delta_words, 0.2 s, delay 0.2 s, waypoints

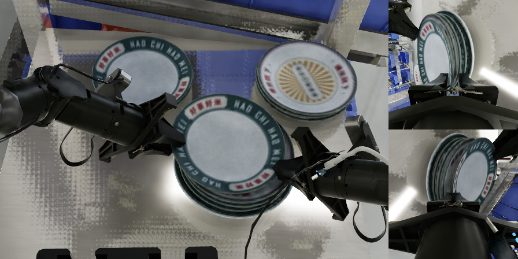R 168 677 401, -60 64 48, -50 -76 41, 0. L -11 670 444, 74 66 12, -65 75 -12, 15. Camera 762, 3 82 57, 100 -4 0

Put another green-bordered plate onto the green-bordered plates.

R down 8 near 6 tipnear 1 tipright 1 L up 10 ccw 1 close 15
